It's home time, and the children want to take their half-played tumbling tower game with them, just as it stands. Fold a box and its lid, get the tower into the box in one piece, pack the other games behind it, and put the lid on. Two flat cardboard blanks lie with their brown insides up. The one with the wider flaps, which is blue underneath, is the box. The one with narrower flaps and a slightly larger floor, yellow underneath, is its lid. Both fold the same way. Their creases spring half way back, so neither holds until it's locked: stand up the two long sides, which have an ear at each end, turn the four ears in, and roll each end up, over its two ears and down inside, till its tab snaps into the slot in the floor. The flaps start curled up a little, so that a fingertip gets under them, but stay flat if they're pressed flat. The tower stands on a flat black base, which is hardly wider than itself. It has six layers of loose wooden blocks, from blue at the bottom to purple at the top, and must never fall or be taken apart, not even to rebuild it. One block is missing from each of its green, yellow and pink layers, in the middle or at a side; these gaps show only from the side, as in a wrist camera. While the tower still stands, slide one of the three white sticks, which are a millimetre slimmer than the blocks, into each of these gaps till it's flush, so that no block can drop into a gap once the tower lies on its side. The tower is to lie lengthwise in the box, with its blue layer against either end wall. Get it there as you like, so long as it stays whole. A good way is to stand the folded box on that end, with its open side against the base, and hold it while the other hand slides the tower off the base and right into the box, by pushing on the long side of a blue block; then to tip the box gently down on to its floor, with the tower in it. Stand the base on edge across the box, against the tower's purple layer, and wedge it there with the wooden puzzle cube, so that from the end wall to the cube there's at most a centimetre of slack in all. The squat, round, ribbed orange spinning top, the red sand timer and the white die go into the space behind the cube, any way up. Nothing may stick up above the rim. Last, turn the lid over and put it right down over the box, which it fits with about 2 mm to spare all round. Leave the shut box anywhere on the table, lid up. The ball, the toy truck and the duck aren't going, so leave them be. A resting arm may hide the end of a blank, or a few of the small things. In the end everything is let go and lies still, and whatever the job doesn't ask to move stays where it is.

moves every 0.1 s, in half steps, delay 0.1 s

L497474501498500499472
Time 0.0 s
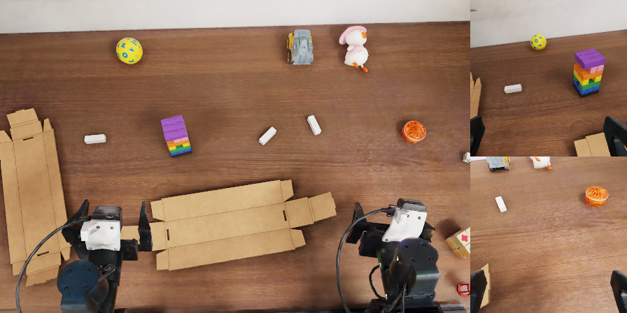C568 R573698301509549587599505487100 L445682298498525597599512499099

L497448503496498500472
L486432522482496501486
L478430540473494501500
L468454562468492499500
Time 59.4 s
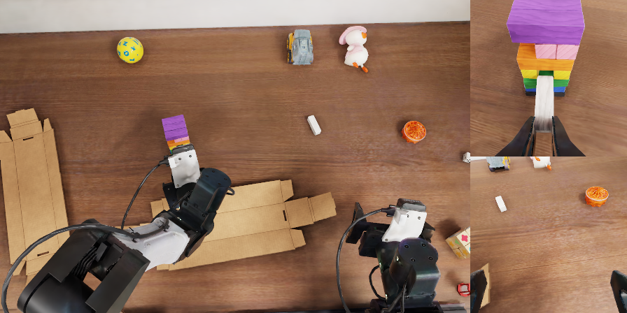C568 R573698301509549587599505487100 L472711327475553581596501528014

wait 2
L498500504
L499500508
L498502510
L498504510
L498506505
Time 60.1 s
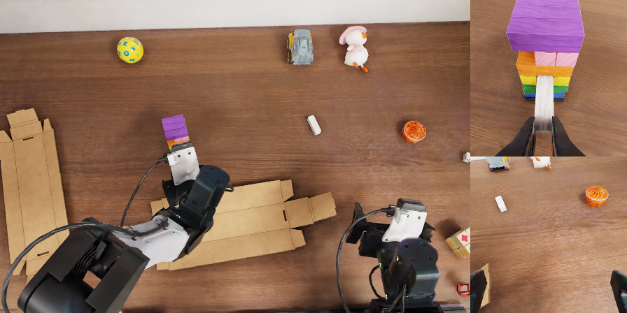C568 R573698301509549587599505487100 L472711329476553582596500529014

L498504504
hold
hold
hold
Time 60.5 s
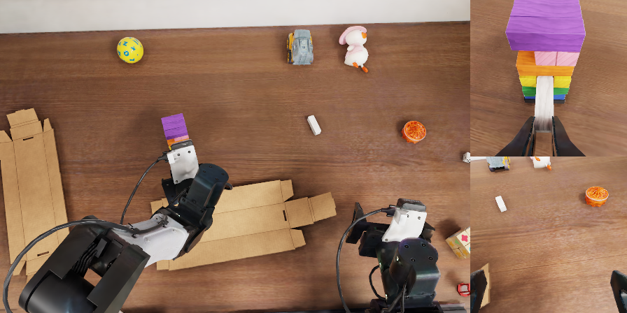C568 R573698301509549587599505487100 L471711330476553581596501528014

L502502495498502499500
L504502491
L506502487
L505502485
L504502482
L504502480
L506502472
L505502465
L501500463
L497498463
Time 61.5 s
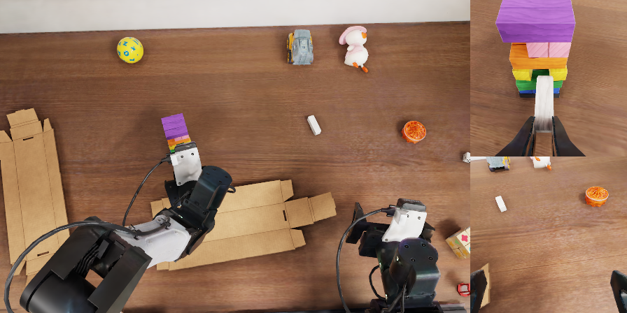C568 R573698301509549587599505487100 L473712328478554581596501526014

L494498464
L495498463
L493500466
L491498472
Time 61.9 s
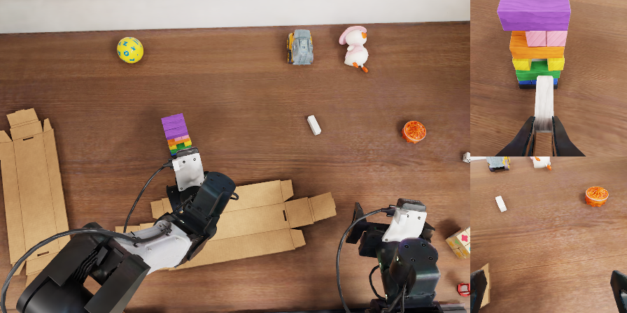C568 R573698301509549587599505487100 L474712325478554581597500526014

L488500477
L487500479
L489500480
L489500480
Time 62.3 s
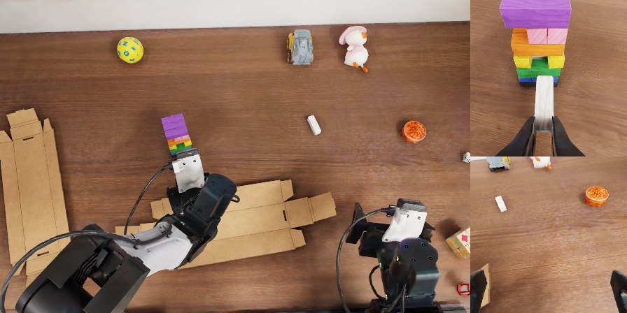C568 R573698301509549587599505487100 L474712324478554581596500527014

L491498485
L495498491
L498500495
hold
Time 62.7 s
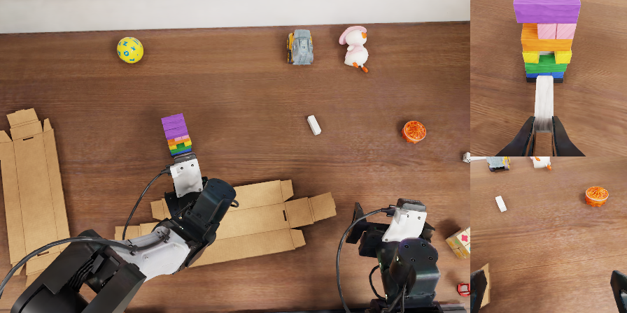C568 R573698301509549587599505487100 L473711322476553581596500528014

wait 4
L499500506
L497502512500498500500
L497502516
L497502521500496500500
L499502526
L500502530
L501502527
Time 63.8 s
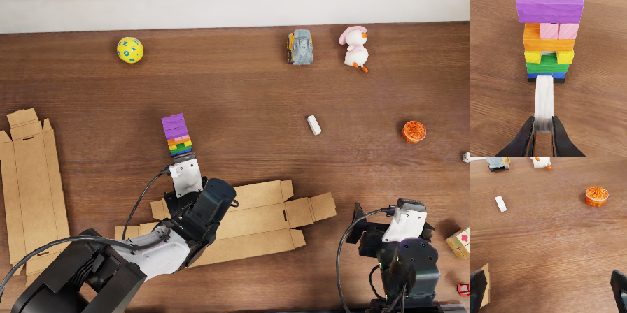C568 R573698301509549587599505487100 L473711323475553581596501529014

L503500523
L506500520
L506500520
L504500519
L504502519
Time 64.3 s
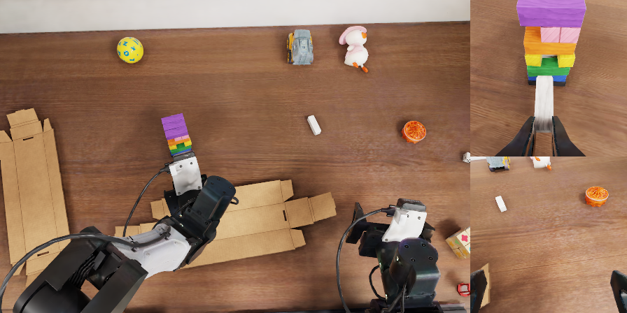C568 R573698301509549587599505487100 L473711324475553581595500530014

L504502515
L505500509
L505500504
L503500503
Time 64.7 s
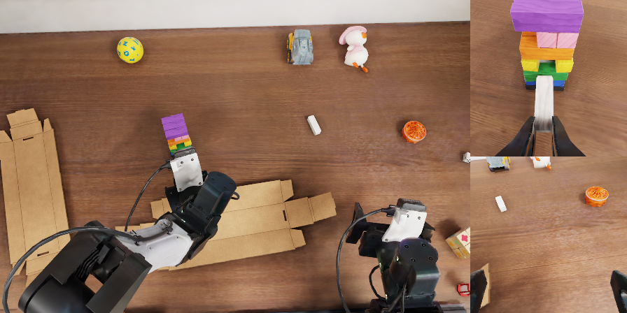C568 R573698301509549587599505487100 L473712326474553581595501530014

hold
hold
hold
hold
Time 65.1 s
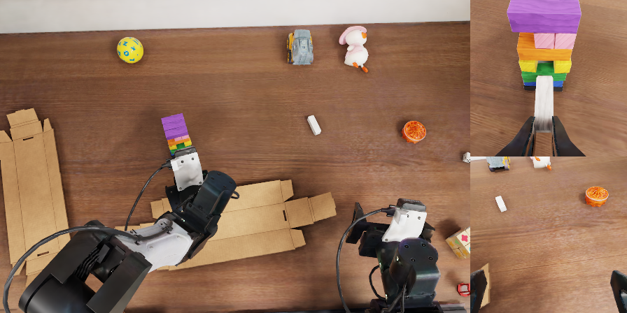C568 R573698301509549587599505487100 L473712326475553581596501530014

L498500504
L499500508
L498500510
L498500510
L498500505
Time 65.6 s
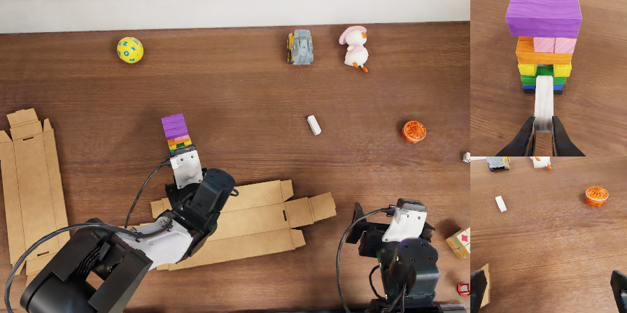C568 R573698301509549587599505487100 L473712327475553581595500530014

hold
hold
hold
L498500504
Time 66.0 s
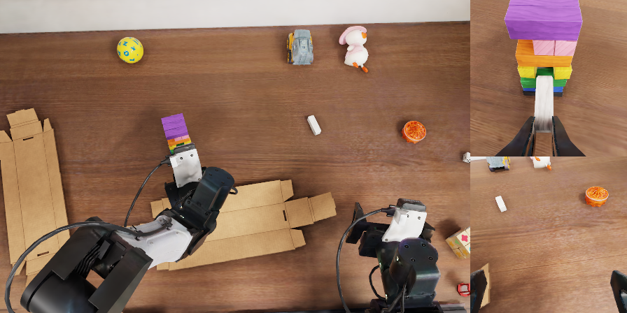C568 R573698301509549587599505487100 L473712328475553581595500530014

L499500508
L498500510
L499500508
L497500507
L497500507
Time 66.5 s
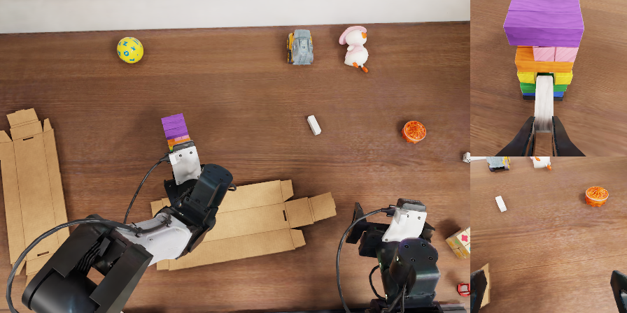C568 R573698301509549587599505487100 L472712329475553581595500530014

L499500506
L501502503
hold
hold
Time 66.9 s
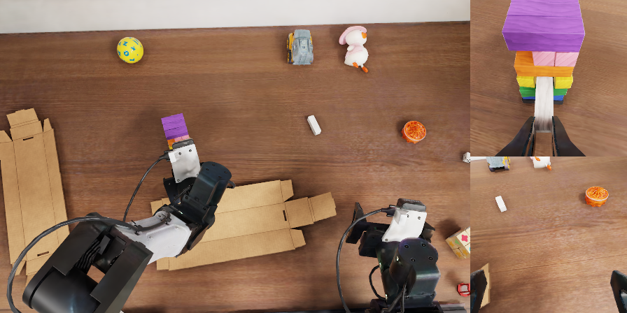C568 R573698301509549587599505487100 L472712330475553581595500530014

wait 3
L500504500
L498504504
L497504507
L496504509
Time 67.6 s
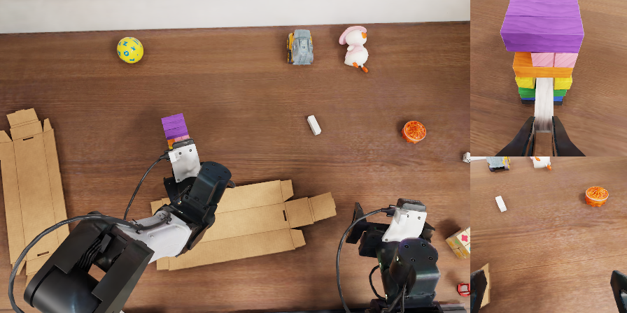C568 R573698301509549587599505487100 L472712331475553581595500530014

L497504507
L497504507
L497504507
L499504506
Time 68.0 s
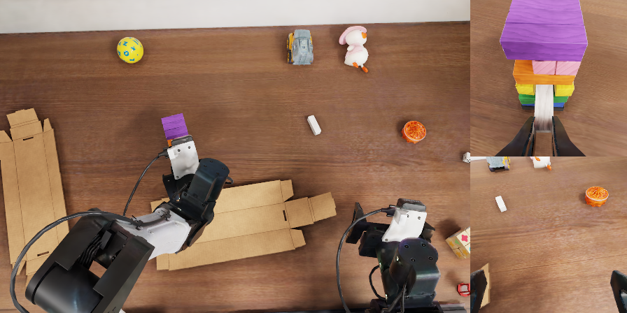C568 R573698301509549587599505487100 L471712332474553581595500530014

L499504502
L502504501
L501504498
L501504498
L501504498
L501504498
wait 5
L498502504
L497502507
L495502511
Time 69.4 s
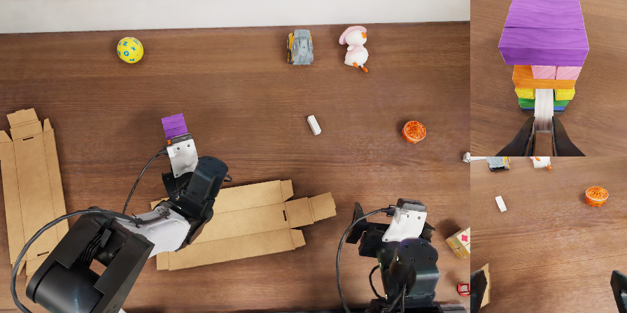C568 R573698301509549587599505487100 L471712333474553581595500530014

L495502511
L497502512
L497502512
L497502512
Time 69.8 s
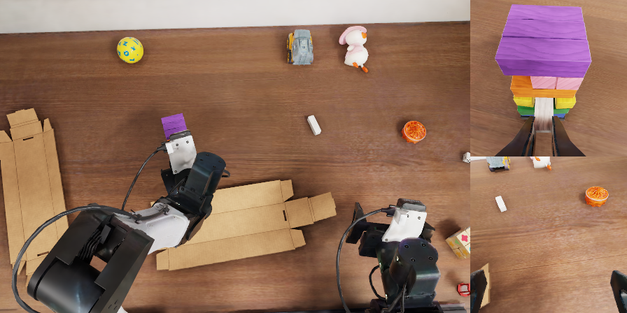C568 R573698301509549587599505487100 L470712335474553581595500530014

L495502511
L497502507
L498502504
hold
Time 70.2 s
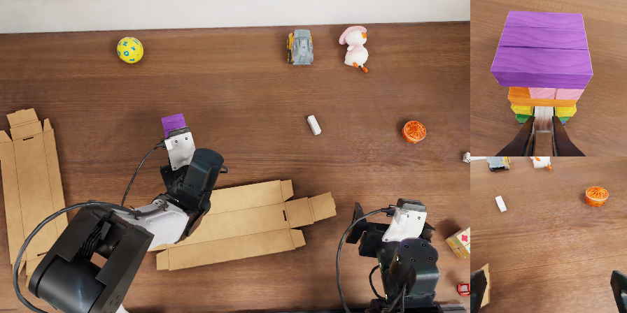C568 R573698301509549587599505487100 L470711337475553581595500530014

hold
hold
L498502499499498502525
L498502499499498502525
L497498501500498500513
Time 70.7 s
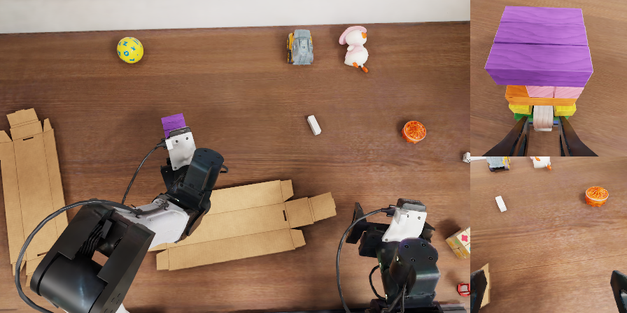C568 R573698301509549587599505487100 L470713337475554580596501529031

L499492502
L499490502
L501490503
L501490503
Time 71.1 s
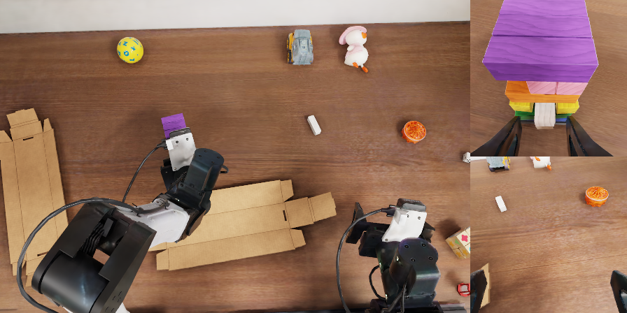C568 R573698301509549587599505487100 L470713336475555580596502529038

L501490503
L499490502
L499492502
L499492502
L499492502
L499492502
L499492502
L500496500
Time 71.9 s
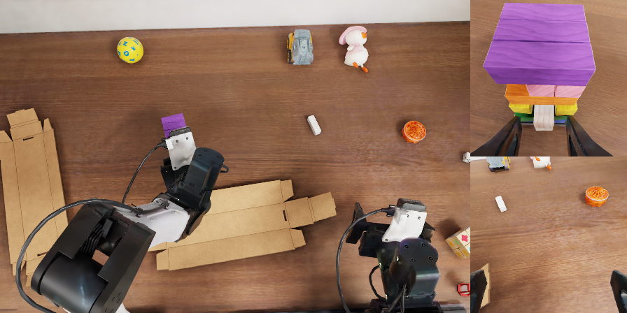C568 R573698301509549587599505487100 L470713337475554580595501530038

hold
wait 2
L505502489
L509504480
L510506474502502501500
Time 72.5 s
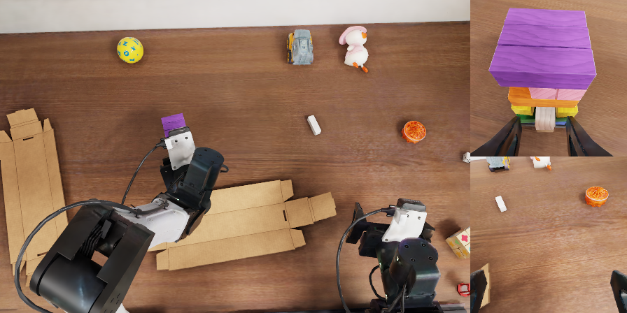C568 R573698301509549587599505487100 L470712337474554580595500531038

L510510474
L503518469
L500518470
L502518466
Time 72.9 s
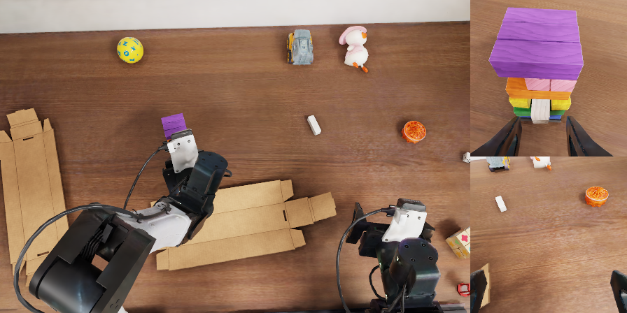C568 R573698301509549587599505487100 L471711335474552581595500530038

L503516469
L503516469
L501514474
L499514478
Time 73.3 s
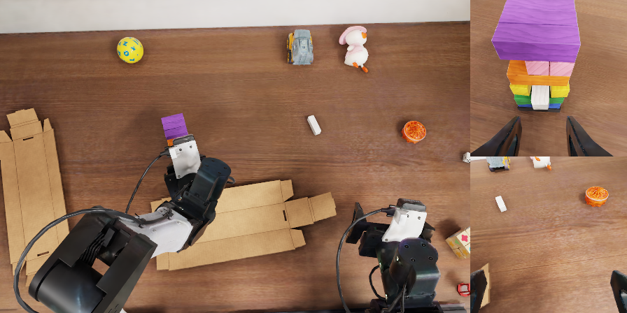C568 R573698301509549587599505487100 L472712332475552581595499530038

L497514481
L497516481
L497516481
L497516481
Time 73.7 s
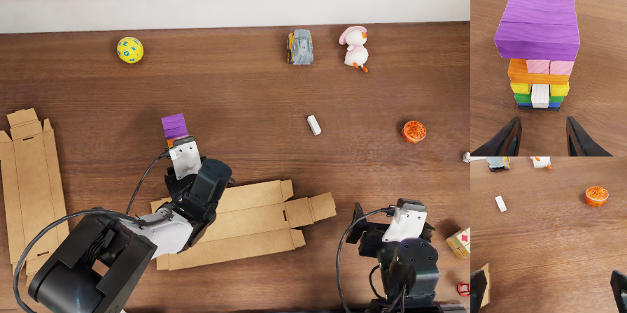C568 R573698301509549587599505487100 L472712332474552581595499530038

L497512488
L499506493
L499502497
hold
